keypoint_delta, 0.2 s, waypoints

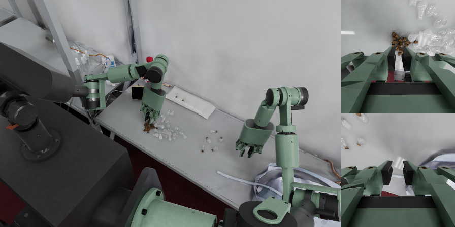R 304 857 488, 0 100 -1, 98 0 -17, 21. L -103 892 690, -21 98 -5, 82 15 -56, 12. Camera 953, 0 78 63, 100 0 0

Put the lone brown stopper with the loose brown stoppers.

R500500500496500501505500499 L501475500503500499496499504
